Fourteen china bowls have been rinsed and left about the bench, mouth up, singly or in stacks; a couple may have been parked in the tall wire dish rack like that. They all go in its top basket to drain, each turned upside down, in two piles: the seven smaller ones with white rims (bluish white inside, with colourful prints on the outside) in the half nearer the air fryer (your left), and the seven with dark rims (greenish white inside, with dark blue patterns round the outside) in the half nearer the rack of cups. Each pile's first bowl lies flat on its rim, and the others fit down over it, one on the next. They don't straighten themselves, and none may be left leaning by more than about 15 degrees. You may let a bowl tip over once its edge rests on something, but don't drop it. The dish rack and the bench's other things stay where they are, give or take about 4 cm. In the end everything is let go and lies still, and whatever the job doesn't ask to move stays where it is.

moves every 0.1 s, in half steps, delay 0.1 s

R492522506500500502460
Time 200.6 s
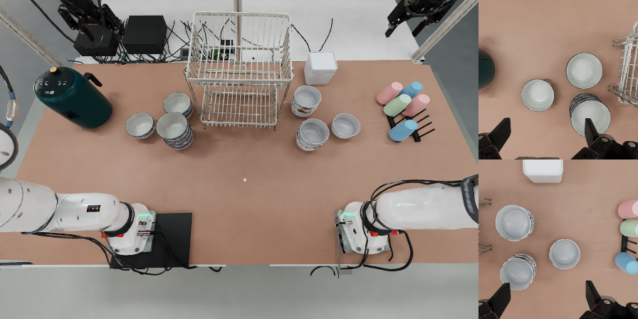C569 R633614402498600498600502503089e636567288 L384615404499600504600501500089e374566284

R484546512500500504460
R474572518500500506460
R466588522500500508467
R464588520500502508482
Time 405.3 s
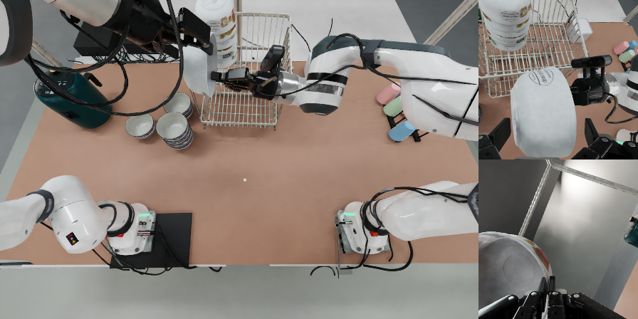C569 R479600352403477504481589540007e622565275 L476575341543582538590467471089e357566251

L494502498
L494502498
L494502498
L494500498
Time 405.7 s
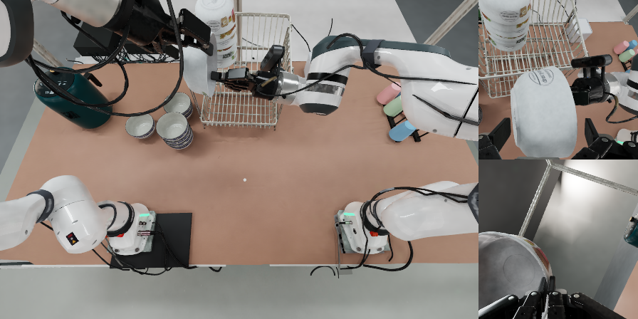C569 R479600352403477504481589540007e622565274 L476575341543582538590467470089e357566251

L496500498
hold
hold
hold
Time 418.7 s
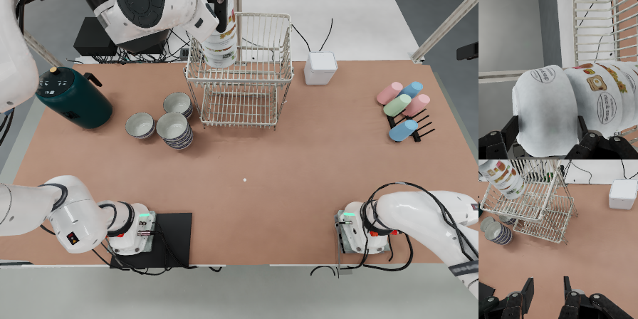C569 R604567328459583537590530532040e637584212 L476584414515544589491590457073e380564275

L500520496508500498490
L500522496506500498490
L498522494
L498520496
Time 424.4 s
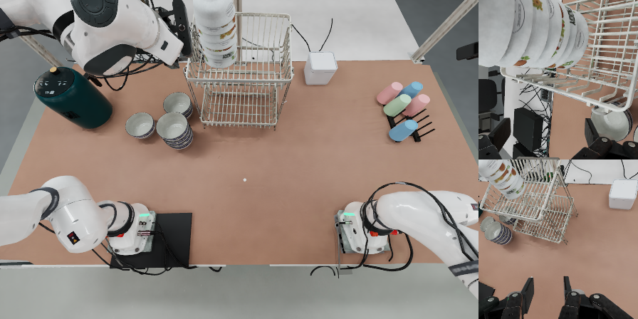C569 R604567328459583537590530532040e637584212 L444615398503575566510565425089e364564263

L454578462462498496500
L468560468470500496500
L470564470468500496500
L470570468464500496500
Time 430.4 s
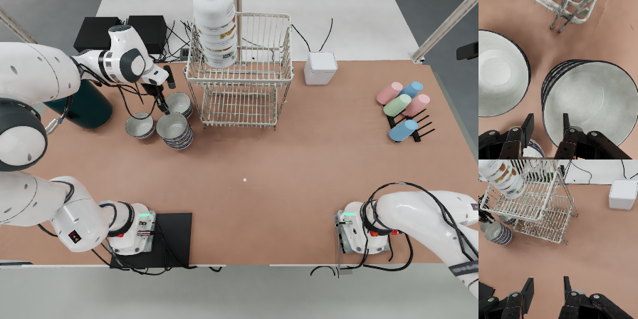C569 R604566328459583537590530532040e637584212 L409690385505598483536483408039e384568291

L504536508
L502534510
L502534510
L502534510
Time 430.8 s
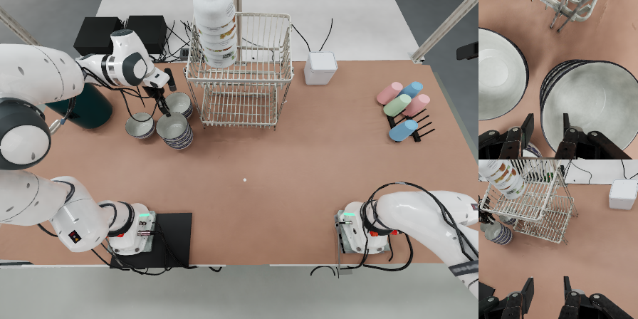C569 R604566328459583537590530532040e637584212 L410693385506598483536482409039e385569292

L502528510
L502524510
L502518510
L502516510
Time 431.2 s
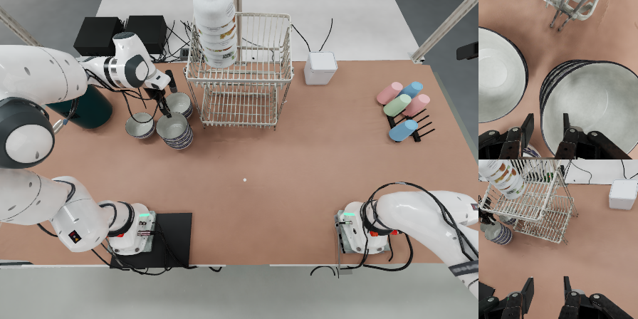C569 R604566328459583537590530532040e637584212 L410694385506598483536482409039e386569292

L502516510
L502516510
L500514508
L498512506
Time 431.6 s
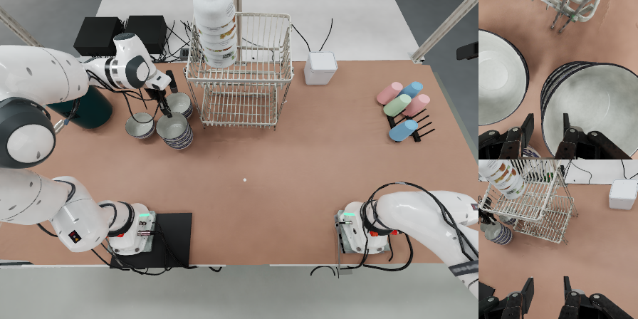C569 R604566328459583537590530532040e637584212 L410695386506599484536483408039e386569293

L496506504
L496500502
hold
L500496500
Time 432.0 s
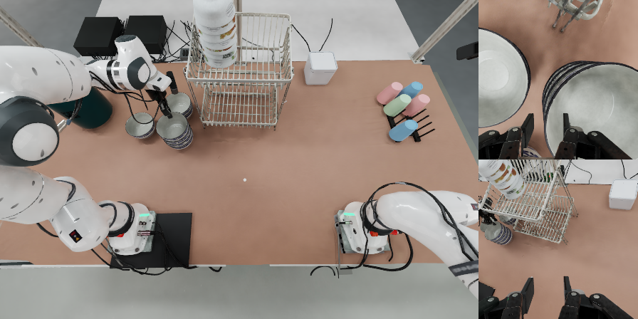C569 R604566328459583537590530532040e637584212 L410697386506599484536483408039e387570294

L502496500
L502496500
L502496500
L502496500
L502496500
L502496500
L502496500
L502496500
L500496500
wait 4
R500500500500500500540 L500498498500500500460
R500500500500500500540 L500498498500500500460
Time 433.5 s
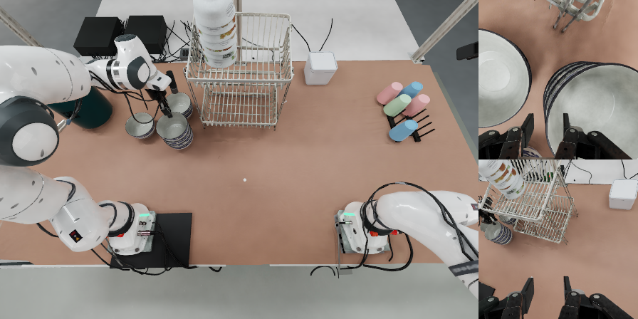C569 R604566328459583537590530532040e637584212 L410697387506599485535484408039e386570294

R500500500500500500540 L500498496500500500462
R500500500500500500536 L500500496500500500479
R500500500500500500524 L500500496500500500495
R500500500500500500511
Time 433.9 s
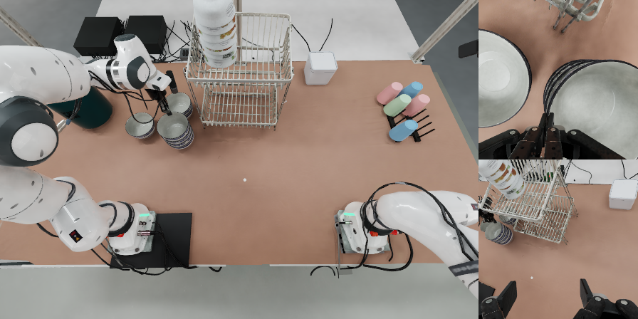C569 R604566328459583537590530532088e637584212 L410696387506599485535484408004e386570294

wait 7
R476498502 L500488498
R454496502 L500478498
R424494506 L500460496
R404490510 L502442496
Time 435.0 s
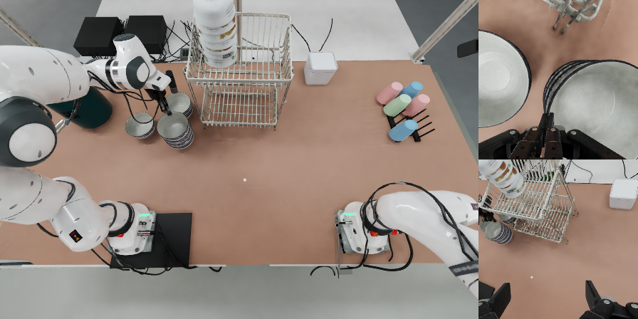C569 R601567328460584537590529532089e636583212 L410695387507599485535484408004e385569292

R404488512 L500438496
R404488514 L506432490496496500496
R404488514 L512428488494494496496
R400486516502502506500 L518428486494492494496
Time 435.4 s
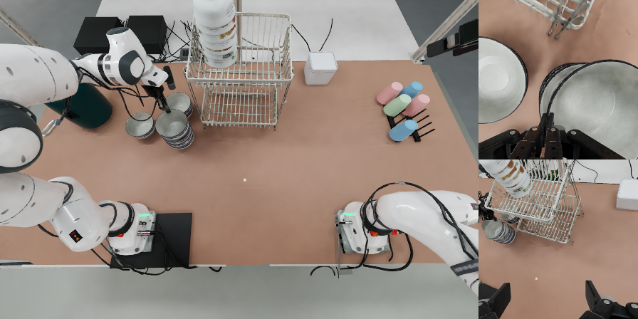C569 R588566329461584537590528533089e634582214 L412688385510598485535482408004e382568289

R396486516502502506500 L532428478492490488496
R396486516 L546432470492488482496
R396486516 L556434464490484476496
R398486518 L564438456488482472496
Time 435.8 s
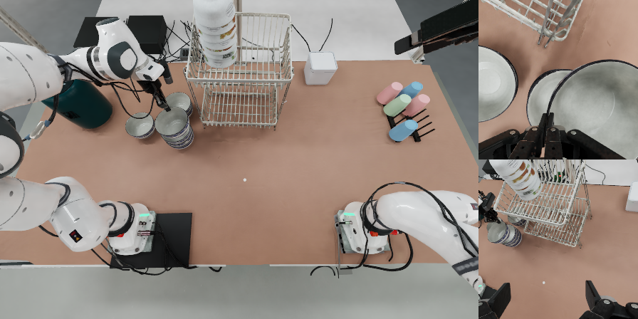C569 R574565329460584537590528533089e632580216 L416679381517597482536477410004e378566285

R398486518 L568442448486482470496
R398486520 L570444444486482468496
R398484522 L572444444486482468496
R398484522 L572444442486480468496
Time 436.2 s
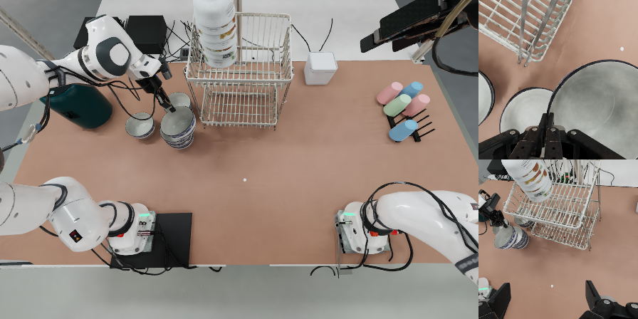C569 R557564330460584537590528533089e629577221 L427671373535591479538465414004e372564279

R400484524 L572442442486480468496
R404488526 L572442442486480468496
R406490526 L574440442486480466496
R410492526 L574440444486480466496
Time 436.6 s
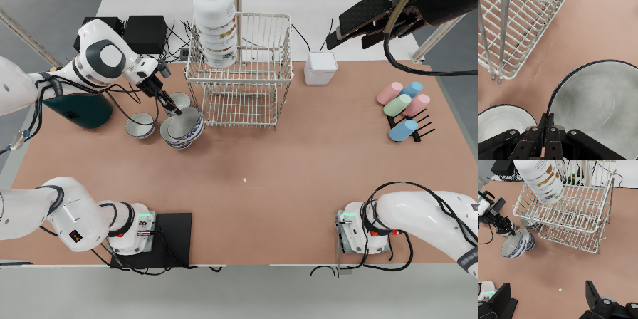C569 R542563331460584537590528533089e626575226 L437664364551583477538454420004e367564273

R424498528 L576438448486480466496
R438504530 L576438450488478466496
R450508532 L576440456488478466496
R466512530 L580438462488478466496
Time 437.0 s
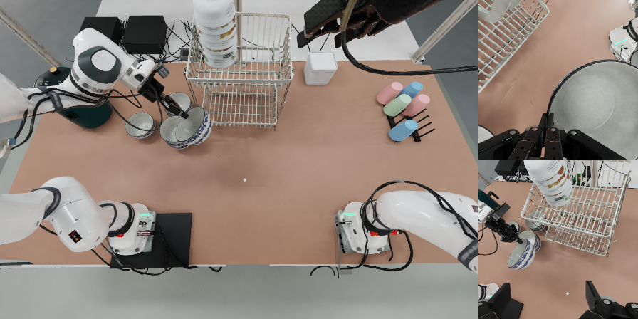C569 R533564332459584537590529534089e623573230 L446658356564573476535444425004e362564268

R478514528 L582434468486478466496
R486516526 L582432476488478468496
R494512522 L584430488488480470496
R496508520 L586428498488480470496
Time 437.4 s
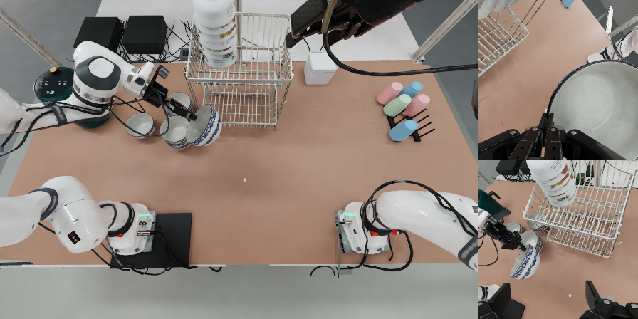C569 R529565334459584536589529534089e622572232 L458650350577560478531435431004e358564264

R498508518 L588426504488480470496
R500506518 L568442510490484476496
R500506516 L568442512490486476496
R500506516 L572440516492484474496
